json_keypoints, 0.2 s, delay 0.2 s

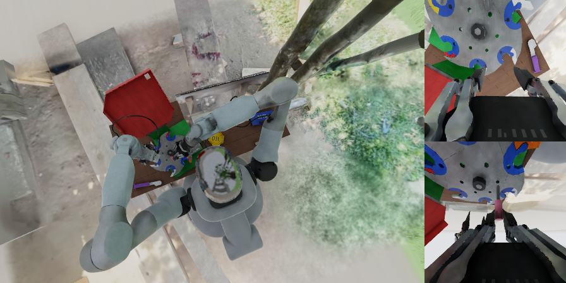R 216 184 624, -13 69 -71, -98 -18 0, 16. L 272 289 609, 0 0 -100, -74 67 0, 59. Camera 51 23 1626, 17 -7 -98, -37 -93 0
{"right": {"points": [231.8, 101.2, 709.4, 233.9, 187.4, 624.1, 198.9, 180.9, 624.1]}, "left": {"points": [272.8, 289.7, 728.5, 242.7, 315.9, 608.6, 301.7, 262.8, 608.5]}}

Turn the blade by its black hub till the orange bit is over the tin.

{"right": {"points": [240.1, 55.8, 729.4, 234.9, 141.1, 644.6, 215.3, 137.5, 644.6]}, "left": {"points": [271.5, 276.0, 727.1, 241.9, 302.9, 607.1, 300.5, 248.5, 607.1]}}
